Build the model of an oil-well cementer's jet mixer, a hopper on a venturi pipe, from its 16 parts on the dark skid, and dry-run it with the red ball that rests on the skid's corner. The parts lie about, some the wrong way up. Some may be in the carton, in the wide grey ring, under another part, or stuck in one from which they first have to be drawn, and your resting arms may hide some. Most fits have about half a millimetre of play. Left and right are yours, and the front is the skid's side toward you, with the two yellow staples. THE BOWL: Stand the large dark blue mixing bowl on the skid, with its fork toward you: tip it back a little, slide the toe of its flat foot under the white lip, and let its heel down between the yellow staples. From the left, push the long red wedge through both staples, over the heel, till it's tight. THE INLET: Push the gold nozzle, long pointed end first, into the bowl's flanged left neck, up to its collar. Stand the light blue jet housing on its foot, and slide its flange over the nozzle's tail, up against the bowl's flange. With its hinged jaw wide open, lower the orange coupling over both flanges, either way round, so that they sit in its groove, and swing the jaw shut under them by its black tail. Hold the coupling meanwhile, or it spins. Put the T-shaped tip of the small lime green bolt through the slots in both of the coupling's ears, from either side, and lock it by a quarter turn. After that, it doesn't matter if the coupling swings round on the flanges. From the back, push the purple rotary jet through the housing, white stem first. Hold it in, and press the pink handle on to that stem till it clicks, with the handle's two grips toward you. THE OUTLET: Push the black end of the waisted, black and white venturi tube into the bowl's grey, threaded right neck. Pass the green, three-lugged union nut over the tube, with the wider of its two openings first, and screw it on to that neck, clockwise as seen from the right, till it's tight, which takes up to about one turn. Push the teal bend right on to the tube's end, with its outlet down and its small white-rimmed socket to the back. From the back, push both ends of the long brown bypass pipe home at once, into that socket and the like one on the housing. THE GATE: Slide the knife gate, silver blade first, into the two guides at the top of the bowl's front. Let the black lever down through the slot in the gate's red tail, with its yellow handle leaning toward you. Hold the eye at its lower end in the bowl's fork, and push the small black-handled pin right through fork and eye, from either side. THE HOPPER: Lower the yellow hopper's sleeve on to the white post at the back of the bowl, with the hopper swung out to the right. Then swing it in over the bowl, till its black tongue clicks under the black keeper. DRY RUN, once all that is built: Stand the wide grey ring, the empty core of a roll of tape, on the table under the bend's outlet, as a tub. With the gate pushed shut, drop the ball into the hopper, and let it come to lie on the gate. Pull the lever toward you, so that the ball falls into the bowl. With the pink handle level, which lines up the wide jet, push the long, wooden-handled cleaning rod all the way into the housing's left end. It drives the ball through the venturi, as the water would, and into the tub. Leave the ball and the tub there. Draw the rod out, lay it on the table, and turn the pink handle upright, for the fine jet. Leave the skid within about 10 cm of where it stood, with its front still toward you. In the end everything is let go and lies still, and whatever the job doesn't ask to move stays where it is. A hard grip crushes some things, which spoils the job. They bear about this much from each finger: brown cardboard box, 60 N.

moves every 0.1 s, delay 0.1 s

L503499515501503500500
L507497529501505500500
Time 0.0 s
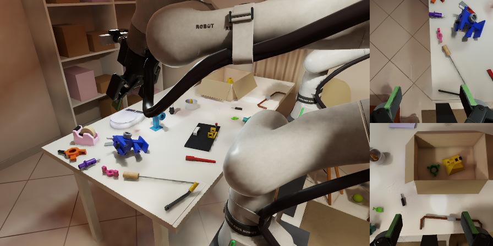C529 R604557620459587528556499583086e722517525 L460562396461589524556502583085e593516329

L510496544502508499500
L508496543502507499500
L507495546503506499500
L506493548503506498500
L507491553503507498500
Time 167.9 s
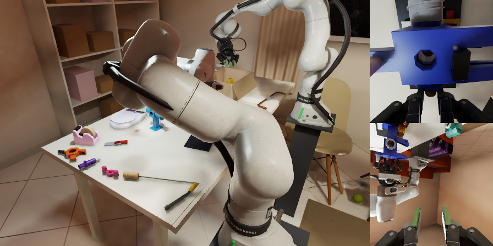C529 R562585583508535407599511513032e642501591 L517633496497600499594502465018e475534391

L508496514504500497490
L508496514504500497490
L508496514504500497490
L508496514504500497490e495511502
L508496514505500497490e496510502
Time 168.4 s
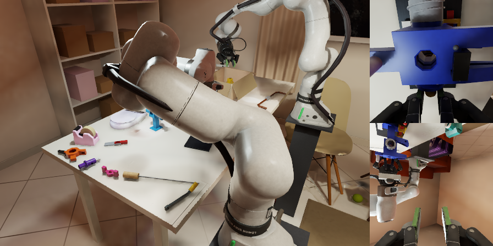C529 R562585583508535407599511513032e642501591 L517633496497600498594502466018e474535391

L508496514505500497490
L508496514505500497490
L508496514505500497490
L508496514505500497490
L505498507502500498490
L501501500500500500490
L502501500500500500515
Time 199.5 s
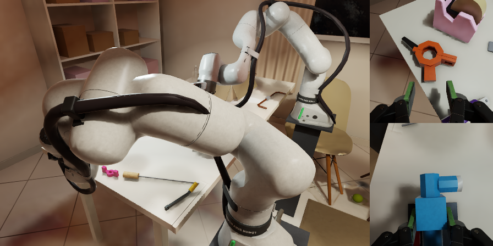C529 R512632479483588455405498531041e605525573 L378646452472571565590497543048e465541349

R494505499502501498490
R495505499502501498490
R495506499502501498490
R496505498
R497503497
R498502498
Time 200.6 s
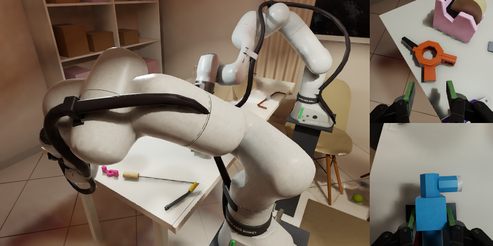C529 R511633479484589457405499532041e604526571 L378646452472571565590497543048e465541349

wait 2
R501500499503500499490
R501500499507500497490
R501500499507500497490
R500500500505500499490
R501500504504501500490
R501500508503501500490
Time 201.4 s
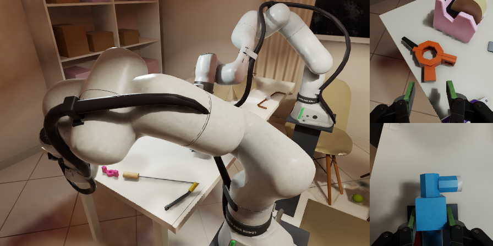C529 R511634477487591460405501532041e603526569 L378646452472571565590497543048e465541349

R501500511503501500490
R502500512503500500490
R503501513504500500490
R504501514504500500490
R504501514504500500490
R504501514504500500490
R504501513503500500490
R504501513503500500490
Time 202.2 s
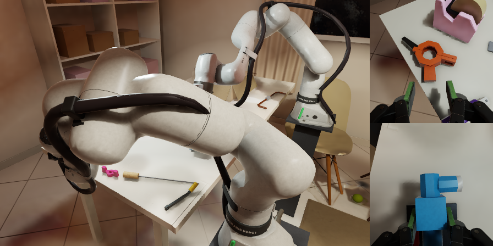C529 R511634478487591461405500533041e603526569 L378646452472571565590497543048e465541349

R505501511
R505500508
R505500504
R504500502
R503500502
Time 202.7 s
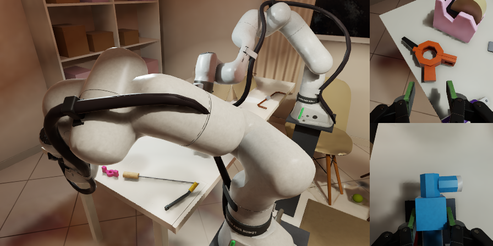C529 R511634481487592463406500533041e604525569 L378646452472571565590497543048e465541349

R503500502
R503500502
R501500499
R499500496
R500499494
R501499491
R501499492
R500499493
R500499494
R500499495
R500499497
R501499499
R501499501
R501500503
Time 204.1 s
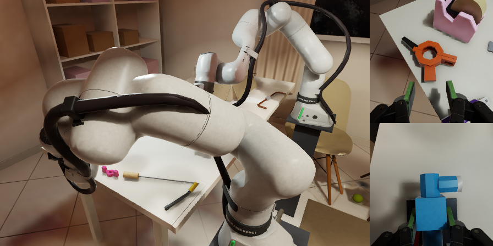C529 R512634480487592463405500532041e604525569 L378646452472571565590497543048e465541349

R501500502
hold
hold
R499499498
R499499497
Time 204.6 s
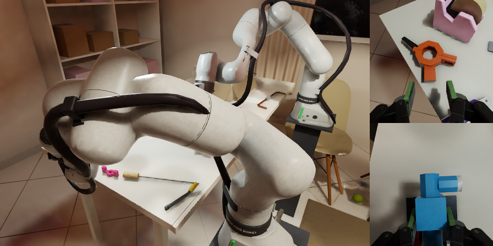C529 R512634482487592464405500532041e605524569 L378646452472571565590497543048e465541349

R499499497
R499499497
R499499497
R499499497
R499499497
R499499497
R499499497
R499499498
R499499498
R499499498
hold
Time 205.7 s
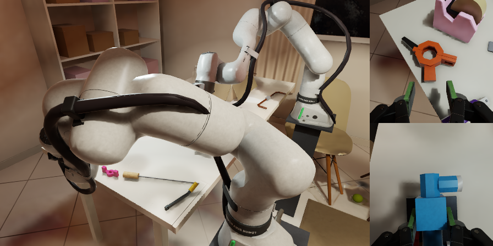C529 R512634481487592463406499533041e605524569 L378646452472571565590497543048e465541349

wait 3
R500500502
R501500506
R502500510
R503500512
R504500513
R505501514
R504501513502499500490
R504502514503498500490
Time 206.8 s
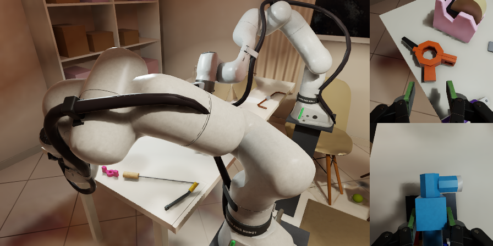C529 R512634484486592462406500535041e605524571 L378646452472571565590497543048e465541349

R504503516504498500490
R504504517504498500490
R504504516504498500490
R504503515504498500490
R503503514504498500490
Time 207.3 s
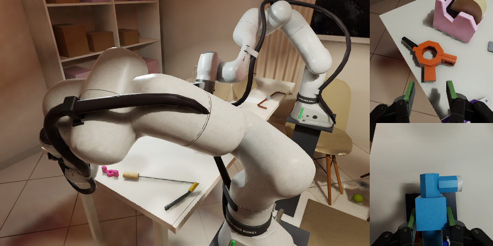C529 R513634485486592462406500535041e606523572 L378646452472571565590497543048e465541349

R503503514504498500490
R503503514504498500490
R503503514504498500490
R503503513503498500490
R503503513503499500490
R503503513503499500490
R501501506502500500490
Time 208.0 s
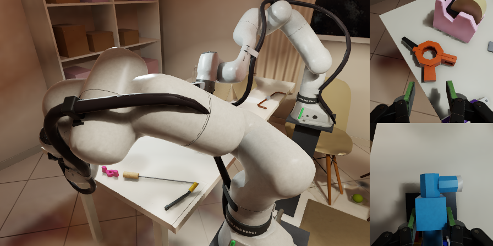C529 R513634485487592462406500534041e606523572 L378646452472571565590497543048e465541349

R500499499500500500490
R500499499500500500515
R500499500500500500515
R500499500500500500515
R500499499500500500510
R501500498
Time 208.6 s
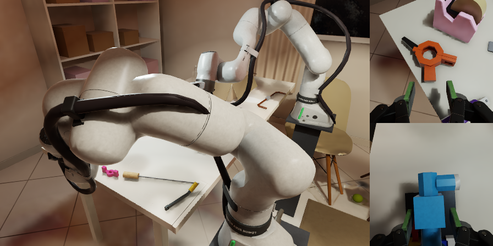C529 R513633485486592462406500534056e606523572 L378646452472571565590497543048e465541349

R502501497
R502501497
R501501497
R501501497
R500500498
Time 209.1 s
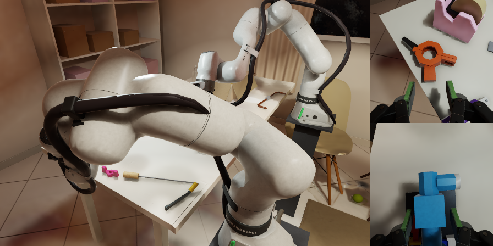C529 R513633485487592462406500534057e606523572 L378646452472571565590497543048e465541349

hold
hold
R500493503
R501486506
R504471513
R507459519
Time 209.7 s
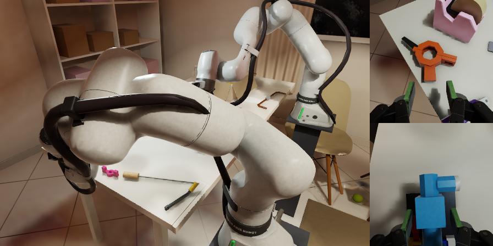C529 R513632485486592462406500534057e606522571 L378646452472571565590497543048e465541349

R509465518
R510477515
R510491509
R509499503
R507501501
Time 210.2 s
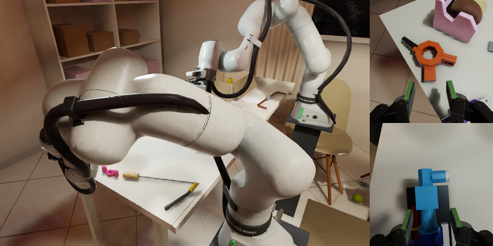C529 R513622489484591463406498535057e612516573 L378646452472571565590497543048e465541349

R505499501
R503498502
R501498501
hold
hold
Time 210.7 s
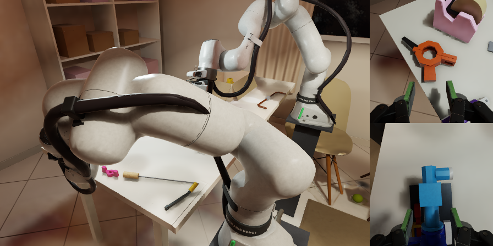C529 R515622490486592463406500534057e613515574 L378646452472571565590497543048e465541349

R500502498
R499502498
R499502498
R498501499
R498501499
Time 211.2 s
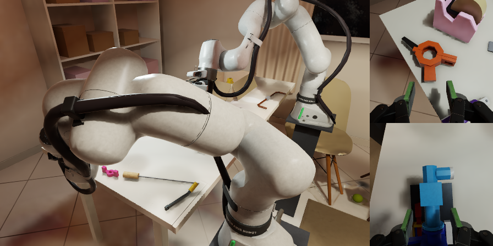C529 R515622490487592463406500534057e613516574 L378646452472571565590497543048e465541349

R498500499
R498499499
R497499499
R497499499
R497499500
R498500500
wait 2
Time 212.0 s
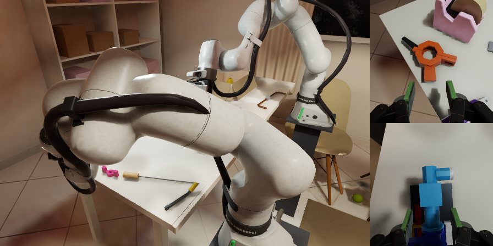C529 R515622490487592462406500534057e612516575 L378646452472571565590497543048e465541350

hold
L496509509
L492517517
L492518518
L491519519
L490518517
L490513511
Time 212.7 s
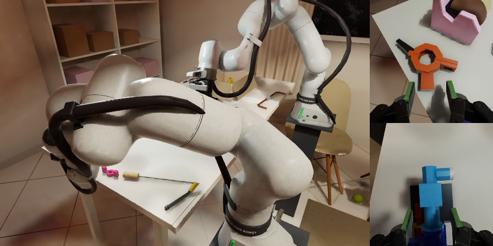C529 R515622489487592462406500534057e612516575 L377651457472571565591497542048e463545354

L492508506
L494503502
L495500499
L496499499
L498499499500499501460
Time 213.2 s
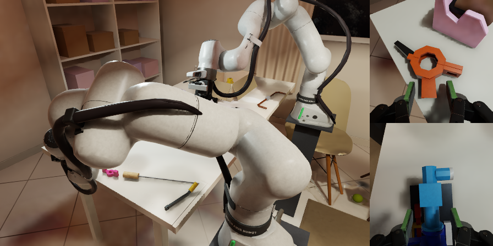C529 R515622490487592462406500534057e612516575 L375654459472571565591497542048e462548356

L500500500500500500460
L501501500500500500460
L501501500500500500465
L501500500500500500475
L501500500500500500477
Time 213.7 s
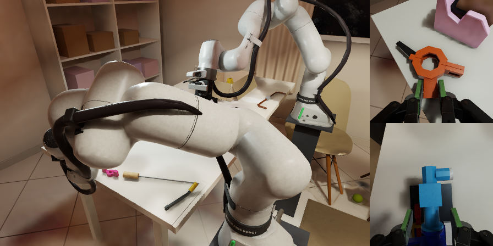C529 R515622489487592462406500534057e612516575 L374653459471570565591498542023e462548357

L501500500500500500477
L501500500500500500477
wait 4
L501497500
L501493500
L501482500
L501471500
L501471500
L503475499
L506484498
L508490497
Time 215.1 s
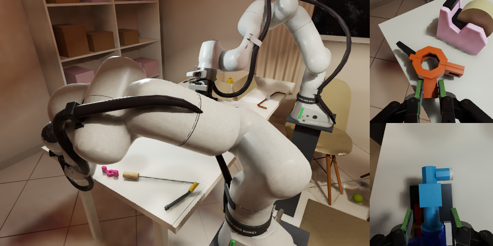C529 R515622489487592462406500534057e612516575 L373648460470570565590499543023e463546357

L508493497
L507493497
L506493496
L504494496
L503496497
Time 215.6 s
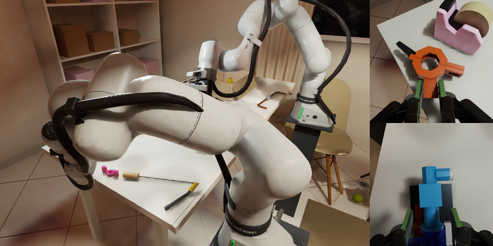C529 R515622489487592462406500534057e612516575 L374647460471570565591499542023e463544357

L502498499
hold
hold
L499500502
L498500501
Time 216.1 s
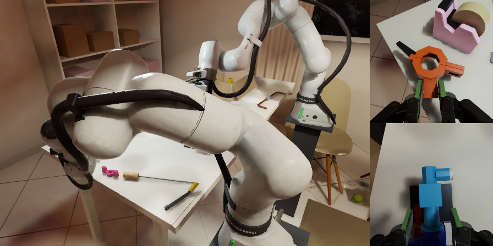C529 R515622489487592462406500534057e612516575 L375646459472571565591498542023e464542356

L498500501
L498500501
L498501501
L498501501
L497501501
L498501501
L498501501
L498501501
L498501501
L498501501
L498501501
L507482495
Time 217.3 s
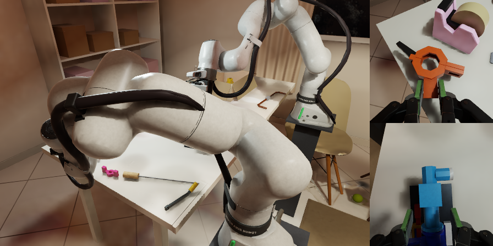C529 R515622489487592462406500534057e612516575 L375646459472571565591498542023e464542355

L518463490
L528446484
L538437477
L535454477497500500490
L529475479495499499490
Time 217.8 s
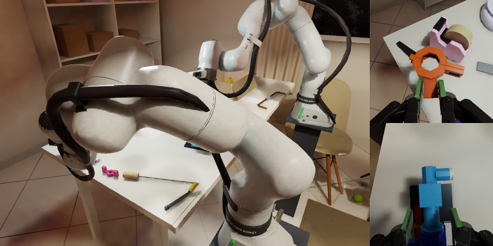C529 R515622489487592462406500534057e612516575 L378631459471567568591497542023e468535351

L523494484495499498490
L517502490497499498490
L513503492498498498490
L510502492498498498490
L507500493498498498490
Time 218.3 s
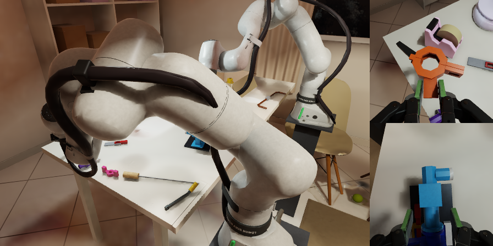C529 R515622489487592462406500534057e612516575 L383627456471569566591498541023e472527349

L504498495
L502498497
L500499499
hold
L498502500
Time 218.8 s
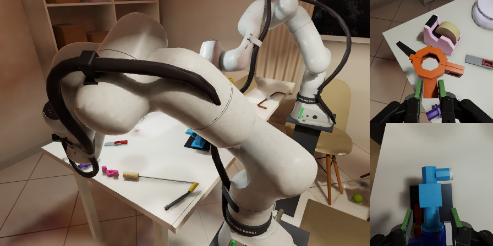C529 R515622489487592462406500534057e612516575 L385627454471570565590498543023e474525349

L498503501
L499502501
L499501503
L499501503
L499501503
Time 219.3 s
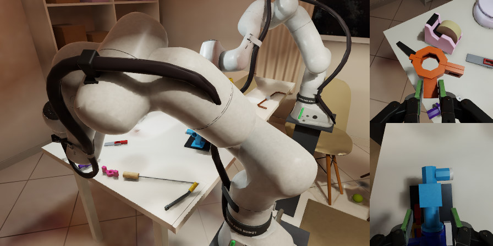C529 R515622489487592462406500534057e612516575 L385627453471571564590498543023e474525349

L499501502
L498500502
L497500501
L497500501
L497500501
L498500501
hold
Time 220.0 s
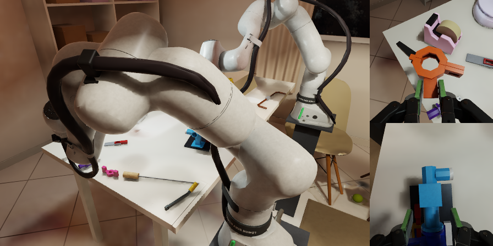C529 R514622489487592462406500534057e612516575 L385627454471571564590498543023e474525349

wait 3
L500499501e499501499
L500495499501498498490e502497499
L501488497502496495490e506491499
L502480495502494492490e512484499
L505470493503491489490e519475500
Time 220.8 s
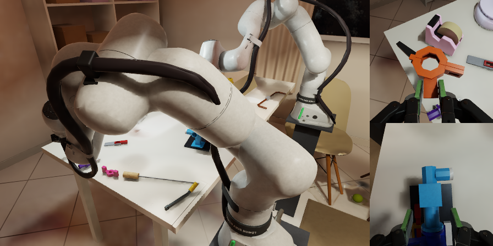C529 R514622489487592462406500534057e612516575 L384627454471571565589496545023e474525349

L510460490503489486490e528465501
L515452487504486483490e536457503
L521447486504484480490e544451505
L528444486503482477490e551448509
L536444486503481475490e558446513
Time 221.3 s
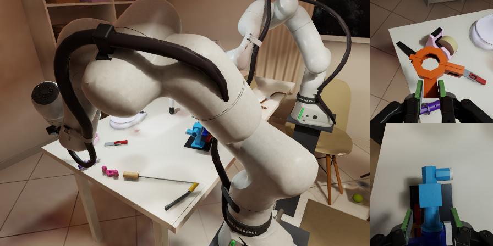C529 R514622489487592462406500534057e612516575 L384613453475571565579476557023e481516350

L544446487503479473490e564446517
L551449489503477471490e571448523
L557454491502476469490e576451529
L563459494501474468490e580456536
L566465498500473467490e584462543
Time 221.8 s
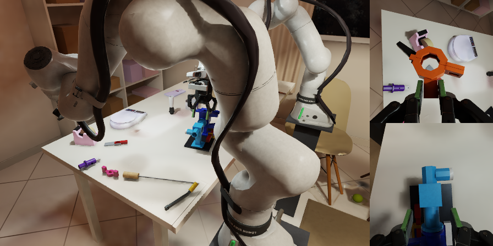C529 R514622489487592462406500534057e612516575 L396591454484573567548447569023e499501355

L569473501500472466490e587469550
L570481504499471466490e588478558
L570488508498470466490e588487564
L568496510498469465490e587497570
L565510511496468465490e583508577
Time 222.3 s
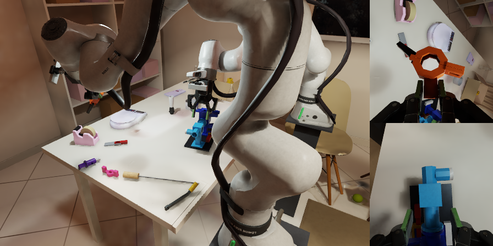C529 R514622489487592462406500534057e612516575 L417578460496574568503433574023e521492368

L559522511495467465490e578520582
L552531511494467466490e571531585
L544539511494467466490e564541587
L535546509493467467490e555551587
L526552507493467468490e546560586
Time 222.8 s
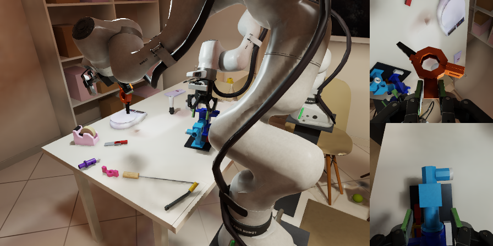C529 R514622489486592462406500534057e612516575 L444579472512572568443449564023e546497393

L518557504493468470490e538567583
L510560500493469471490e530573579
L503562496493470473490e521578573
L496562492493471475490e514581567
L490561489494472477490e508582560
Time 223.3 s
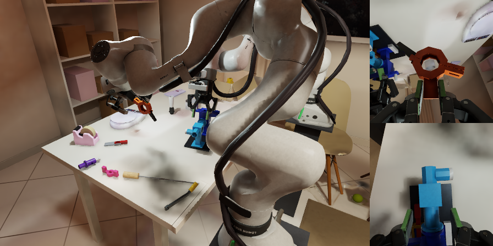C529 R514622489486592462406500534057e612516575 L457594478520570568410486541023e558515416

L486558485494474479490e502582553
L483555482495476481490e497579545
L481551478495478483490e493576538
L480546477496479485490e491570531
L479541476497481487490e489564525
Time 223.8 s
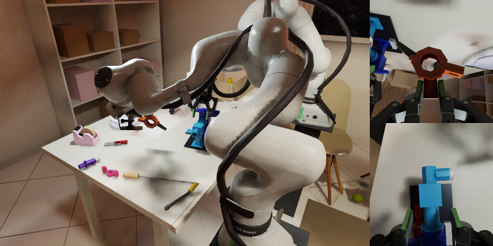C529 R515622489487592462406500534057e612516575 L459609478524568569403515519023e560536430

L479535476498484490490e489556520
L479530476499486492490e488548516
L480523478500488495490e489539512
L480517481501490498490e491529508
L482512483501492500490e492520506
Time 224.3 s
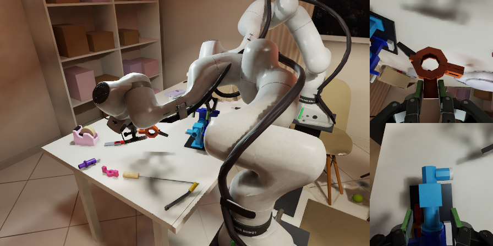C529 R515622489486592462406500534057e612516575 L458620474525568569406533502023e558553437

L483508485502494501490
L483506487503495502490
L483504487504495502490
L483504487504495503490
L483504487504495503490
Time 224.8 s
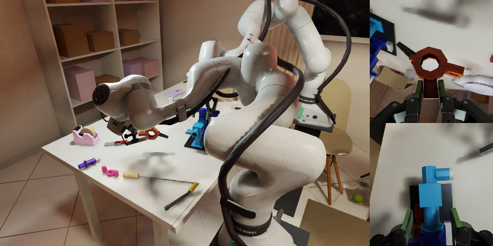C529 R515622489486592462406500534057e612516575 L457621473525569568406534500023e557556437

L485505488503496502490
L490505492502498502490
L496503496
hold
L502499501
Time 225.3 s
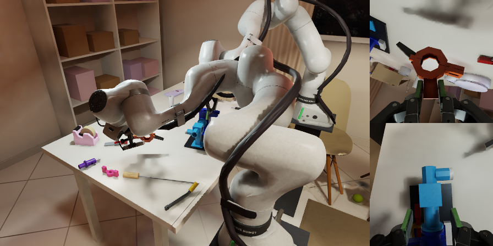C529 R515622489486592462406500534057e612516575 L453623470521567571406533496023e555558438

L503499502
L502499501
L502499501
L502499501
L502499501
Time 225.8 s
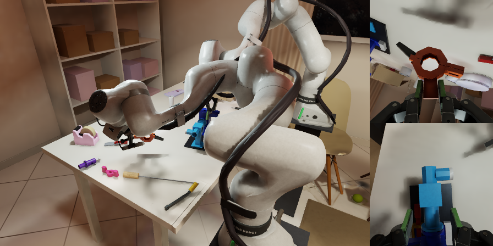C529 R515622489486592462406500534057e612516575 L453623470521567571405532497023e555558438

hold
hold
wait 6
L500510500
L500519500
L500526501
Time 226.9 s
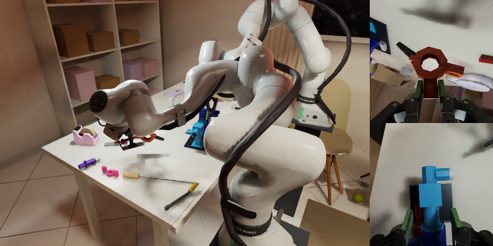C529 R515622489486592462406500534057e612516575 L454623470521567571406533497023e556558438

L498522501e496497500
L496520501e495496500
L495517501
L495515503
L494514503
